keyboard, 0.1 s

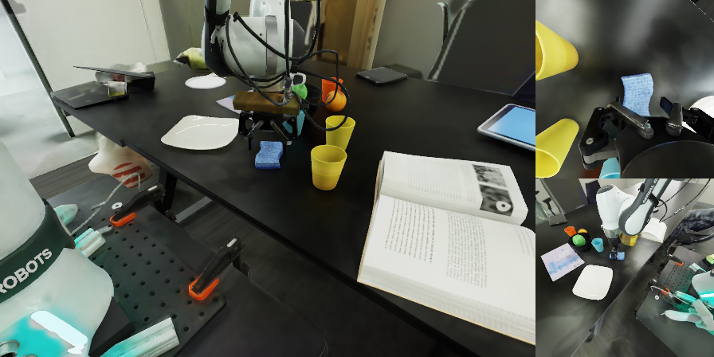R -1 372 633, -2 100 0, -98 -2 18, 89. Camera 395, 0 59 81, 100 0 0

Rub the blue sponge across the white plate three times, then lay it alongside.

-
